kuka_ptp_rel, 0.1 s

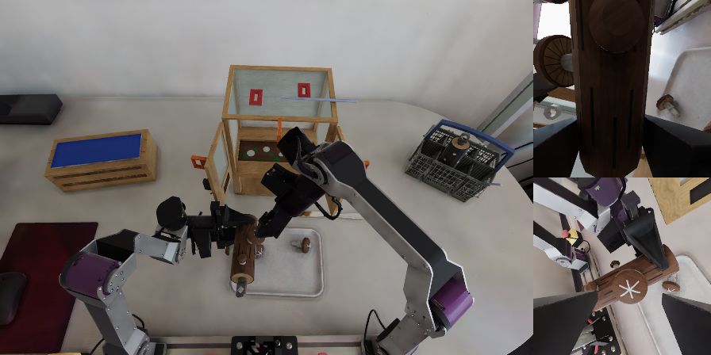R joints 36 102 102 -78 -34 -15, 242 -6 263, -18 54 -82, 77 -45 -46, 67. L joints -16 111 34 77 75 74, 274 32 168, 0 -100 0, -26 0 -97, 51. Camera 5 1 848, 52 -1 -85, -1 -100 1

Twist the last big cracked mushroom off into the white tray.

R: PTP_REL {A1 0.62, A2 0.22, A3 -1.16, A4 1.44, A5 0.21, A6 0.54}
R: GRIP(61.1)
L: GRIP(10.3)
